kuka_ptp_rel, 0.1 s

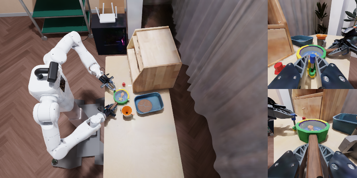R joints -95 -50 49 -104 23 7 8, 366 -11 21, 57 71 -41, 78 -63 0, 24. L joints 53 -21 7 -102 -49 -35 3, 369 128 76, 64 -73 -22, -75 -66 -1, 16. Camera 472 -586 1431, 5 46 -89, 100 -9 1

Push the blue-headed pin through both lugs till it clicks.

R: GRIP(0.0)
L: PTP_REL {A1 0.17, A2 -0.37, A3 0.07, A4 0.60, A5 0.03, A6 -0.31, A7 -0.03}
L: GRIP(0.0)
